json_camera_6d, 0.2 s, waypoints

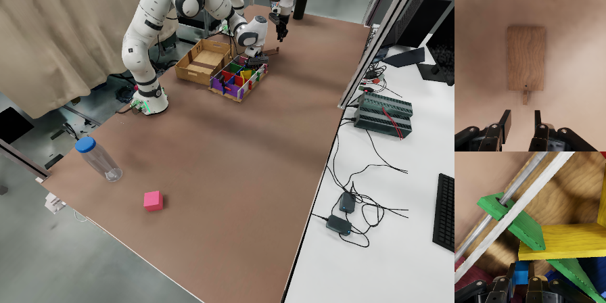R 173 -553 1406, -2 42 91, -98 16 -10, 19. L 397 -846 1547, 3 58 82, -34 -76 55, 33. Camera 858, -2 -59 -81
{"right": {"position": [0.173, -0.553, 1.406], "rotation": [0.187, 0.893, -0.410, -0.982, 0.161, -0.097], "gripper": 0.019}, "left": {"position": [0.397, -0.846, 1.547], "rotation": [-0.938, 0.298, -0.175, -0.345, -0.761, 0.549], "gripper": 0.033}}

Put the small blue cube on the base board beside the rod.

{"right": {"position": [0.174, -0.551, 1.409], "rotation": [0.211, 0.888, -0.408, -0.977, 0.183, -0.108], "gripper": 0.029}, "left": {"position": [0.398, -0.846, 1.546], "rotation": [-0.939, 0.294, -0.178, -0.342, -0.759, 0.555], "gripper": 0.034}}
